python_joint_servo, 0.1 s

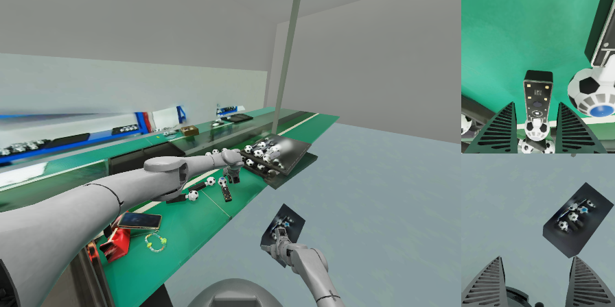R joints -68 0 0 -102 1 -55 0, 424 -223 -232, 49 1 -87, 0 -100 -1, 119. L joints -20 6 91 -48 58 -9 -53, 770 26 33, 64 8 -77, -25 96 -11, 75. Base. Camera 44 23 621, 87 0 -50, 0 -100 0
right.servo_j([-1.190, 0.002, -0.003, -1.789, 0.010, -0.964, 0.000])
right.gripper.move(0.119)
left.servo_j([-0.353, 0.103, 1.592, -0.837, 1.014, -0.165, -0.929])
left.gripper.move(0.075)
base.move(0.000, 0.000, 0.000)

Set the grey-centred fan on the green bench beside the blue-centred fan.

left.servo_j([-0.361, 0.113, 1.588, -0.851, 1.014, -0.165, -0.940])
left.gripper.move(0.077)
